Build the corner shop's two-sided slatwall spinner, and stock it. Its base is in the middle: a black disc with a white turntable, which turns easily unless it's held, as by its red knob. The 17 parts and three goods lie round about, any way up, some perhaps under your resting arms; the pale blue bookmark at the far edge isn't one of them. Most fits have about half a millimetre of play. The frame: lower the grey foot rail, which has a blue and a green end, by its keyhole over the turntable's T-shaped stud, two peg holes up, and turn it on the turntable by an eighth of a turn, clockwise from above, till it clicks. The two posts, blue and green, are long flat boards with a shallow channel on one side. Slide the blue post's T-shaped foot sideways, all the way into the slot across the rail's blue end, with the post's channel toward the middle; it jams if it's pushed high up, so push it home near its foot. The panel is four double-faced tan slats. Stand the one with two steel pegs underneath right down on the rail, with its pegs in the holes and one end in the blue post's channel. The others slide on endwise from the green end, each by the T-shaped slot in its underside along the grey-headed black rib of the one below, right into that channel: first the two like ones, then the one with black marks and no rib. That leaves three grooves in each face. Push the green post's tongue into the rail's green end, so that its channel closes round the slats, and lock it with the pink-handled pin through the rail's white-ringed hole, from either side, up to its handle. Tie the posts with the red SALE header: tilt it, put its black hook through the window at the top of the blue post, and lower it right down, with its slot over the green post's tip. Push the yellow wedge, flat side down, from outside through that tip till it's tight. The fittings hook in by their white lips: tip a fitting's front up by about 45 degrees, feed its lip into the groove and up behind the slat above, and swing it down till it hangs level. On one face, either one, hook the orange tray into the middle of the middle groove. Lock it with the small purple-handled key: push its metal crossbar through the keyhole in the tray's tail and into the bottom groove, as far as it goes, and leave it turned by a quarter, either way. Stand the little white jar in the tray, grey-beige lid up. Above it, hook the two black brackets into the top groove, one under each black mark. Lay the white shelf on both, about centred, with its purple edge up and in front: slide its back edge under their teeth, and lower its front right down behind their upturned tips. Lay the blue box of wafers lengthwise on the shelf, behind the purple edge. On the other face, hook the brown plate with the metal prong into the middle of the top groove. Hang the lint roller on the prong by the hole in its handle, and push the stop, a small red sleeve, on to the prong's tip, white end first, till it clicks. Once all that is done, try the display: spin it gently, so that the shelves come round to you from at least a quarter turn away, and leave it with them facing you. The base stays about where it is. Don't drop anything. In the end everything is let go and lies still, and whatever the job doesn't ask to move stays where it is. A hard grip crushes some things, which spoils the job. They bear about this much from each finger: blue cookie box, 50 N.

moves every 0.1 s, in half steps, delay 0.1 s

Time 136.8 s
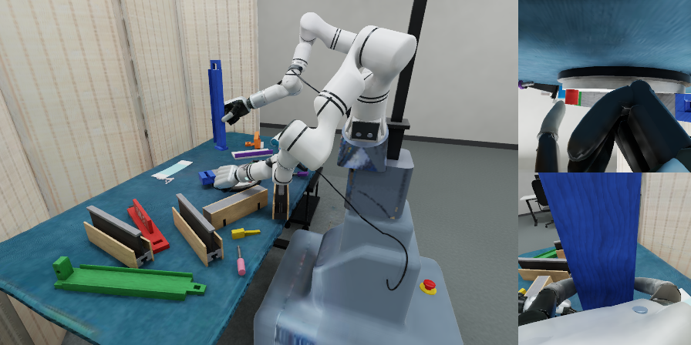C524 R459557511436529429428509568060e545480530 L475611485523543587403505524094e521543388

R514504548500492500490e523502558
R513506545500492500490
R515508550497486501490
R520512576500488500490
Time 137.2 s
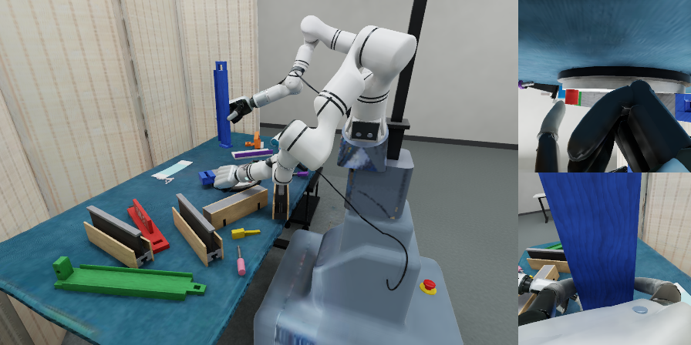C524 R462558522442529424422509562060e550481543 L475611485523543587403505524094e521543388

R514508549502494501490
R513510545502492501490
R517514551500488500490
R519518571502490501490
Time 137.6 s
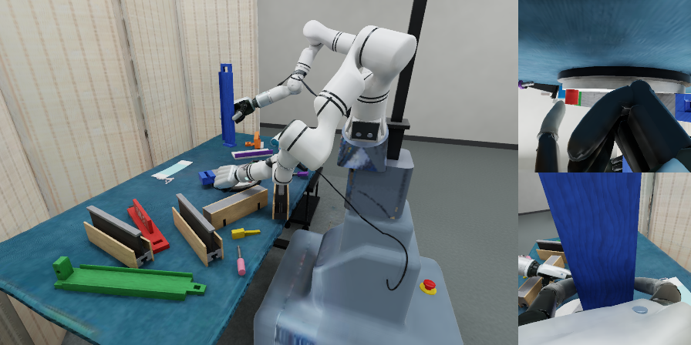C524 R465561533448529420418509557060e556484553 L475611485523543587403505524094e521543388

R511510544502492501490
R510512533502494501490
R506512527499494502490
R509518530500496500490
